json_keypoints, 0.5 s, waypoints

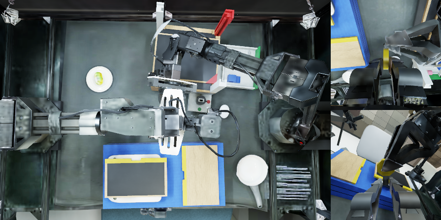R 23 -23 221, -98 12 -14, 3 87 50, 11. L 12 -38 250, 4 -25 -97, 100 -6 5, 7. Camera -4 5 848, 8 -2 -100, 0 -100 2
{"right": {"points": [141.3, -37.0, 237.5, 22.8, -36.4, 212.9, 23.8, -9.1, 228.4]}, "left": {"points": [8.0, -7.8, 365.6, 25.9, -39.0, 250.3, -1.4, -37.4, 248.9]}}

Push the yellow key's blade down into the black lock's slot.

{"right": {"points": [140.5, -35.9, 237.4, 21.7, -45.1, 207.5, 23.2, 0.1, 233.3]}, "left": {"points": [9.0, -9.1, 363.0, 23.8, -38.7, 247.2, 3.8, -37.6, 246.2]}}
